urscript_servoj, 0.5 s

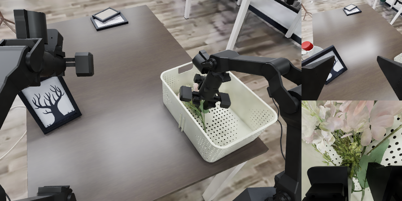R joints 22 120 88 -56 -10 29, 359 -129 39, -2 18 -98, -11 -98 -17, 13. L joints -1 69 73 -45 0 0, 349 302 287, 75 -2 -67, -2 -100 0, 86. Camera -126 72 682, 64 -2 -77, -4 -100 -1
servoj([0.3900, 2.0881, 1.5397, -0.9786, -0.1691, 0.5052]) # right
rq_move(216) # right
servoj([-0.0151, 1.2118, 1.2671, -0.7801, 0.0062, 0.0006]) # left
rq_move(0) # left

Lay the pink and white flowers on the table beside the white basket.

servoj([0.3469, 2.0085, 1.8694, -1.4082, -0.2654, 0.4057]) # right
rq_move(255) # right
